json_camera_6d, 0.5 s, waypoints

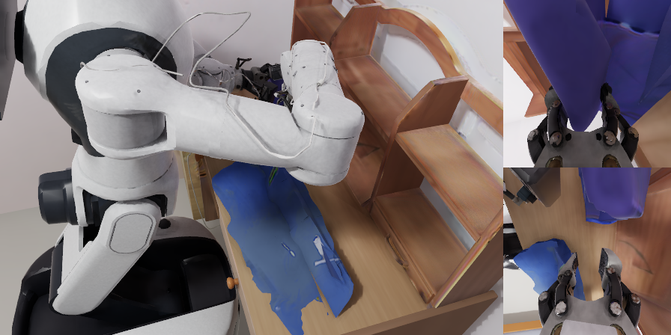R 120 -128 1060, 0 34 94, 97 -24 8, 40. L 101 -266 1214, 94 -4 35, -21 73 65, 54. Camera 833, 0 -70 -71
{"right": {"position": [0.120, -0.128, 1.060], "rotation": [-0.252, -0.909, 0.331, 0.968, -0.238, 0.084], "gripper": 0.040}, "left": {"position": [0.101, -0.266, 1.214], "rotation": [0.280, 0.680, -0.677, -0.213, 0.732, 0.647], "gripper": 0.054}}

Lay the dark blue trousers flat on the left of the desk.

{"right": {"position": [0.120, -0.129, 1.061], "rotation": [-0.244, -0.916, 0.319, 0.970, -0.231, 0.080], "gripper": 0.040}, "left": {"position": [0.036, -0.266, 1.184], "rotation": [0.277, 0.681, -0.678, -0.202, 0.731, 0.652], "gripper": 0.014}}
